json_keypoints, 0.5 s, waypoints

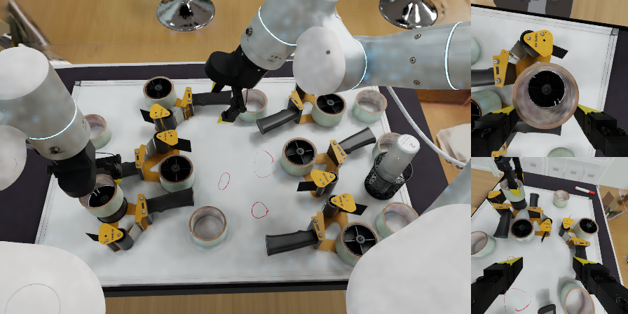R 728 12 175, -1 47 -88, 99 15 7, 86. L 562 284 109, 3 -3 -100, -16 99 -3, 83. Camera 156 -15 894, 51 -1 -86, -2 -100 0
{"right": {"points": [728.6, -43.8, 281.4, 675.3, 4.6, 171.6, 780.3, 20.1, 179.0]}, "left": {"points": [558.9, 287.6, 229.2, 553.7, 335.0, 107.7, 570.2, 233.2, 111.0]}}

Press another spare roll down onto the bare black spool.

{"right": {"points": [728.7, -43.7, 281.5, 675.1, 4.8, 171.7, 780.8, 20.1, 179.1]}, "left": {"points": [559.7, 286.8, 208.4, 557.2, 317.0, 87.4, 568.2, 249.9, 89.6]}}
